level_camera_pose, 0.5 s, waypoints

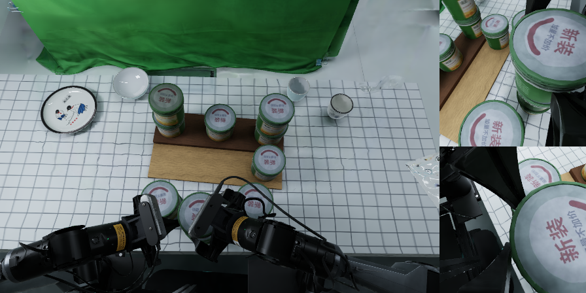R -15 684 101, -53 80 29, 46 -1 89, 94. L -89 681 90, 68 68 27, 30 7 -95, 0. Camera 938, 2 93 38, 100 -2 0
R496671275447580529546499589094 L478670272568568527530507405000

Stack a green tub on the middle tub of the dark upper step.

R496657283441576528543500590053 L480658281567567532537508407000
